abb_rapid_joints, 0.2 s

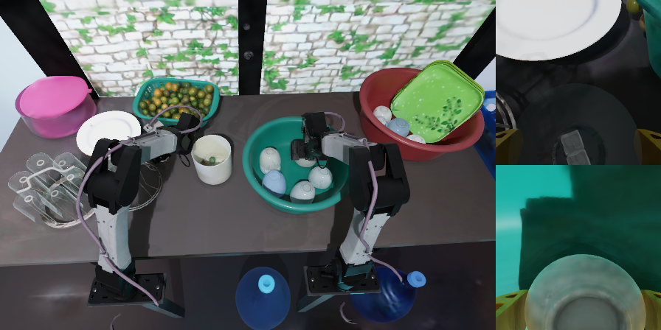R joints 7 106 65 -20 5 8, 428 -272 40, 48 -3 -88, -5 -100 1, 73. L joints -21 122 83 -32 -52 -65, 466 270 73, 49 67 -56, 81 -59 -1, 76. Camera -147 -27 854, 55 -3 -84, -4 -100 0
T_ROB_R: MoveAbsJ [6.8,106.5,64.6,-20.2,5.1,8.0], vmax, fine, tool0;
T_ROB_R: g_MoveTo 73.2;
T_ROB_L: MoveAbsJ [-21.3,121.6,83.2,-31.8,-52.4,-65.0], vmax, fine, tool0;
T_ROB_L: g_MoveTo 75.5;

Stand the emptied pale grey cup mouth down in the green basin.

T_ROB_R: MoveAbsJ [6.8,106.5,64.6,-20.2,5.0,7.9], vmax, fine, tool0;
T_ROB_R: g_MoveTo 90.2;
T_ROB_L: g_MoveTo 35.9;
